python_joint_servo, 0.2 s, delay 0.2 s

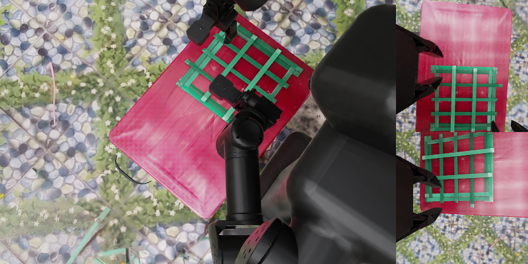R joints -68 -34 111 -75 -24 38 37, 439 -240 66, 0 0 -100, 100 -4 0, 60. L joints -7 9 -54 -92 83 38 79, 235 -51 67, 16 -1 -99, -4 -100 1, 59. Camera 141 264 1278, 14 -18 -97, -81 -59 0
right.servo_j([-1.183, -0.592, 1.937, -1.305, -0.411, 0.662, 0.652])
right.gripper.move(0.060)
left.servo_j([-0.124, 0.150, -0.935, -1.600, 1.441, 0.658, 1.372])
left.gripper.move(0.059)

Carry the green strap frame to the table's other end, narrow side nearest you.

right.servo_j([-1.226, -0.647, 1.948, -1.381, -0.411, 0.683, 0.666])
right.gripper.move(0.074)
left.servo_j([-0.128, 0.204, -0.944, -1.691, 1.492, 0.656, 1.431])
left.gripper.move(0.074)
